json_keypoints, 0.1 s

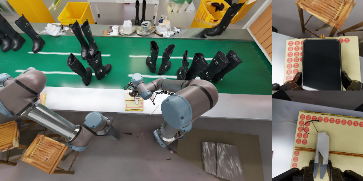R 275 23 40, 0 0 -100, -12 99 0, 30. L 200 982 24, -15 -5 -99, -27 96 0, 81. Camera -190 13 1007, 48 2 -88, 4 -100 1
{"right": {"points": [275.4, 22.9, 159.9, 278.3, -2.1, 40.0, 272.0, 47.7, 39.9]}, "left": {"points": [218.7, 987.9, 142.7, 186.2, 1030.7, 24.1, 214.0, 933.5, 24.5]}}

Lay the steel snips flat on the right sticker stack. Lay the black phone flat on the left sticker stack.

{"right": {"points": [275.3, 22.8, 159.9, 279.1, -9.7, 39.9, 270.9, 55.2, 39.9]}, "left": {"points": [218.8, 987.9, 142.7, 185.4, 1033.9, 24.1, 214.9, 930.4, 24.5]}}
